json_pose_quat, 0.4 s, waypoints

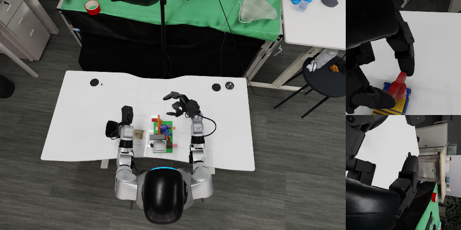R 362 -7 257, -19 98 -3, 96 19 19, 60, tips 1 49 136, -2 120 131, -42 45 65. L 325 254 81, 24 -10 -97, -35 -94 1, 36, tips 13 -62 127, 11 -107 133, -36 -43 61. Camera -3 -33 1091, 36 0 -93, -2 -100 0
{"right": {"position": [0.362, -0.007, 0.257], "rotation": [0.492, -0.401, -0.593, -0.495], "gripper": 0.060, "thumb": [0.001, 0.049, 0.136], "index": [-0.002, 0.120, 0.131], "middle": [-0.042, 0.045, 0.065]}, "left": {"position": [0.325, 0.254, 0.081], "rotation": [0.028, 0.976, -0.176, 0.127], "gripper": 0.036, "thumb": [0.013, -0.062, 0.127], "index": [0.011, -0.107, 0.133], "middle": [-0.036, -0.043, 0.061]}}

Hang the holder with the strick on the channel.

{"right": {"gripper": 0.066, "thumb": [0.001, 0.050, 0.136], "index": [-0.002, 0.119, 0.131]}, "left": {"position": [0.321, 0.254, 0.080], "rotation": [0.026, 0.974, -0.185, 0.125], "gripper": 0.000, "middle": [-0.036, -0.043, 0.060]}}
